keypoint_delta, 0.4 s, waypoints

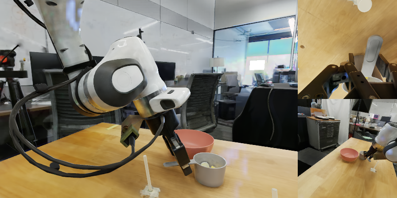R 89 241 409, 41 91 4, -14 2 99, 42. Camera 291, 0 15 99, 100 1 0

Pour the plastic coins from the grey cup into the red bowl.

R503504501499501498499499507
